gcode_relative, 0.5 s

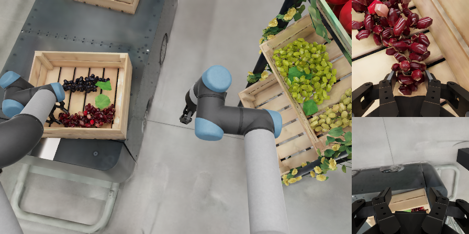R 565 2 821, 3 27 -96, -99 13 1, 65. L 542 575 511, -12 -48 -87, -97 22 1, 47. Camera 168 -42 1788, 35 7 -93, 20 -98 0

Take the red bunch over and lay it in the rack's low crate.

T1 G91 G1 X0.0 Y0.0 Z0.0 A0.0 B0.0 C0.0 S64.8
T2 G91 G1 X-0.2 Y-0.3 Z26.2 A-2.7 B0.7 C-0.1 S7.2
